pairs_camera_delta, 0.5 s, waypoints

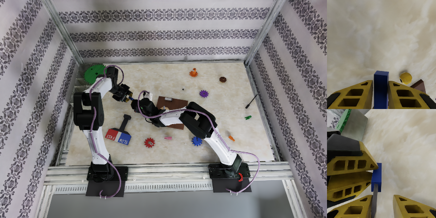R -165 -38 1060, -62 -40 68, 67 18 72, 20. L -205 -70 1078, 38 27 88, 56 -83 1, 14. Camera 957, -1 -50 -87

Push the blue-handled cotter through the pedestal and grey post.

R: position x=+1 y=-5 z=-14 rotation rx=+0.8 ry=+0.1 rz=+1.0 grip=+1 | L: position x=+1 y=+0 z=-2 rotation rx=+0.0 ry=+0.5 rz=-0.2 grip=-14
